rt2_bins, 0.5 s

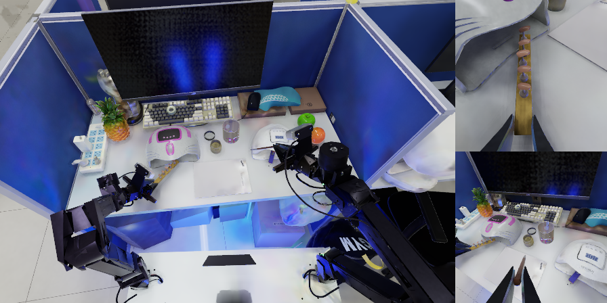R 303 -137 316, 77 56 -30, 53 -83 -16, 6. L 335 300 42, 64 -50 -58, -62 -78 -1, 17. Camera -103 26 886, 57 -2 -82, -3 -100 0

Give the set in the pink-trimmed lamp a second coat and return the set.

0 128 128 128 128 128 128 255 166 126 125 127 127 202 255
